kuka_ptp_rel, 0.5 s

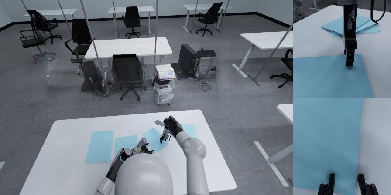R joints 88 9 -130 -34 89 62 38, 541 -150 19, -8 11 -99, 56 -82 -13, 44. L joints -15 15 28 -86 -1 29 -34, 477 -20 14, 48 -70 -53, -83 -56 0, 69. Camera -45 -22 1183, 70 2 -71, 1 -100 -2

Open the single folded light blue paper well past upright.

R: PTP_REL {A1 0.24, A2 0.54, A3 1.00, A4 -1.72, A5 1.23, A6 0.49, A7 -2.45}
R: GRIP(44.5)
L: PTP_REL {A1 -0.78, A2 -0.64, A3 0.30, A4 0.64, A5 0.10, A6 0.35, A7 0.16}
